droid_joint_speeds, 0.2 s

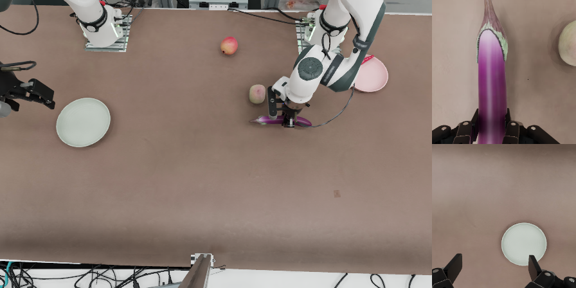R joints 14 6 -6 -86 2 93 4, 587 -430 442, 0 3 -100, 6 -100 -3, 89. L joints -23 14 -3 -139 8 153 55, 438 304 58, 1 1 -100, -100 -1 -1, 34. Camera 875 33 1034, -32 -1 -95, -2 100 0

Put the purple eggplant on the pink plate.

[0.00, 0.00, 0.00, 0.00, 0.00, 0.00, 0.00, 0.00, 0.00, 0.01, -0.01, 0.00, 0.00, 0.00, -0.01, 1.00]
